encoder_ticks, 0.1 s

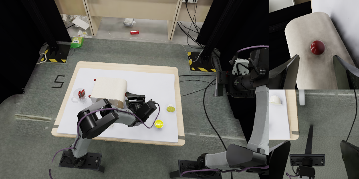R joints -11 86 110 -87 -5 -10, 278 -356 314, 46 1 -89, 0 -100 0, 87. L joints -54 118 58 13 -64 55, 363 94 76, 90 29 -32, -35 4 -94, 58. Camera -88 25 880, 54 3 -84, 7 -100 1
1920,3028,3299,1061,1986,1932,87,1439,3392,2712,2198,1320,2669,58

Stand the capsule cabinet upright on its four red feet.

1920,3028,3299,1061,1986,1932,87,1454,3405,2717,2238,1354,2696,58
